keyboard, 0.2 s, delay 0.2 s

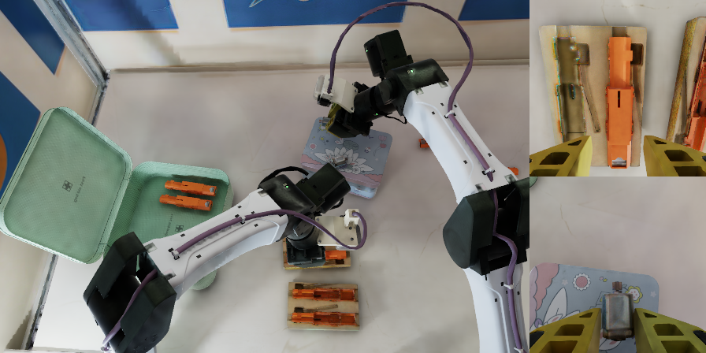R 72 720 492, -60 77 22, 25 -8 96, 19. L 18 784 241, 18 98 0, 4 0 -100, 32. Camera 856, -8 89 46, 100 10 0

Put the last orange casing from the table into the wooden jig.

R> x7 L> a1 s1
